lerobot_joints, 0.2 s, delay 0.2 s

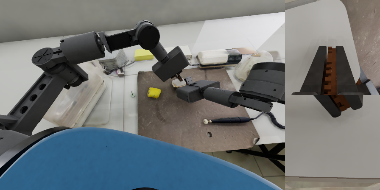R joints 6 60 -109 54 62 54, 433 -96 32, 53 37 -77, 56 -83 -1, 58. L joints -14 97 -55 -114 57 -83, 461 -79 58, 0 -64 -76, 46 -68 57, 0. Base. Head 15 66. Camera 147 17 486, 39 15 -91, 24 -97 -6
{"right_j1.pos": 6.2, "right_j2.pos": 60.5, "right_j3.pos": -109.2, "right_j4.pos": 54.0, "right_j5.pos": 62.0, "right_j6.pos": 53.6, "right_grip.pos": 86, "left_j1.pos": -14.4, "left_j2.pos": 96.6, "left_j3.pos": -55.0, "left_j4.pos": -113.8, "left_j5.pos": 56.6, "left_j6.pos": -83.1, "left_grip.pos": 0, "forward.pos": 0.0, "left.pos": 0.0, "turn_left.pos": 0.0, "pan.pos": 14.6, "tilt.pos": 65.9}

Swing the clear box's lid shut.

{"right_j1.pos": 6.2, "right_j2.pos": 60.5, "right_j3.pos": -109.2, "right_j4.pos": 54.0, "right_j5.pos": 62.0, "right_j6.pos": 53.6, "right_grip.pos": 78, "left_j1.pos": -13.8, "left_j2.pos": 96.7, "left_j3.pos": -55.1, "left_j4.pos": -113.5, "left_j5.pos": 56.4, "left_j6.pos": -83.2, "left_grip.pos": 0, "forward.pos": 0.0, "left.pos": 0.0, "turn_left.pos": 0.0, "pan.pos": 14.5, "tilt.pos": 65.9}
